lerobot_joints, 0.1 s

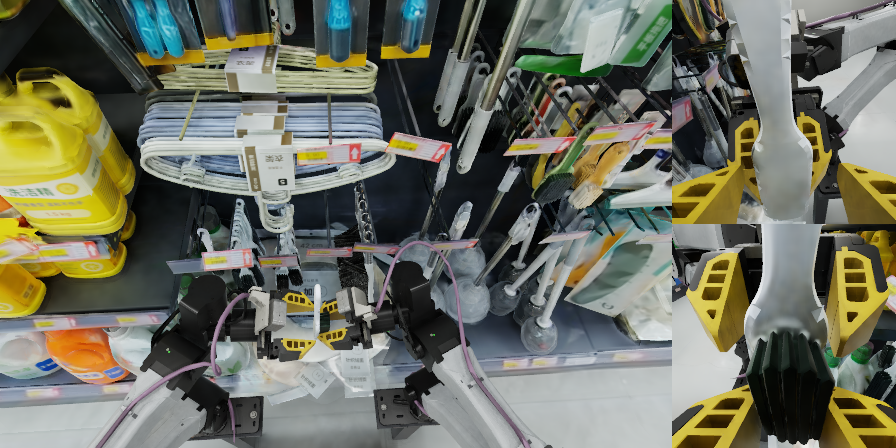R joints 24 35 28 -16 -68 -24, 102 -16 535, -7 99 -15, 100 8 4, 29. L joints -32 33 33 -15 58 15, 95 6 569, -1 -99 -14, -100 2 -5, 58. Camera -161 -26 1245, 57 -3 -82, -6 -100 0
{"right_j1.pos": 23.6, "right_j2.pos": 35.3, "right_j3.pos": 28.5, "right_j4.pos": -16.2, "right_j5.pos": -68.5, "right_j6.pos": -23.9, "right_grip.pos": 31, "left_j1.pos": -32.0, "left_j2.pos": 32.6, "left_j3.pos": 32.9, "left_j4.pos": -15.1, "left_j5.pos": 57.8, "left_j6.pos": 15.3, "left_grip.pos": 61}

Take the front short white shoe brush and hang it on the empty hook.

{"right_j1.pos": 23.6, "right_j2.pos": 35.3, "right_j3.pos": 28.5, "right_j4.pos": -16.2, "right_j5.pos": -68.5, "right_j6.pos": -23.9, "right_grip.pos": 0, "left_j1.pos": -37.0, "left_j2.pos": 34.7, "left_j3.pos": 32.3, "left_j4.pos": -11.6, "left_j5.pos": 52.3, "left_j6.pos": 13.3, "left_grip.pos": 60}
